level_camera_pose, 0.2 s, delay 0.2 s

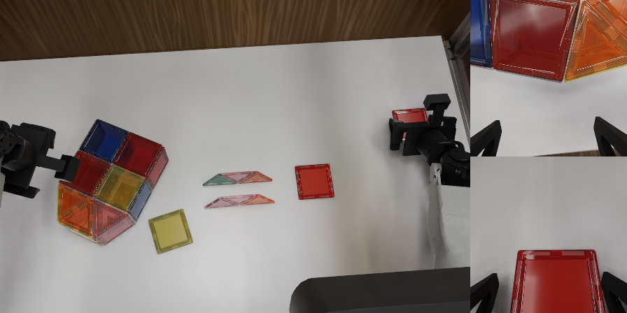R 397 984 468, -11 60 79, 99 5 10, 89. L -372 871 318, 3 99 12, -25 13 -96, 82. Camera 1002, 0 93 36, 100 0 0
R599746367489560579599505510089 L407718329503599512475513404082

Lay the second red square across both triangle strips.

R599744367490561578599504509090 L407718329503599512475513404083
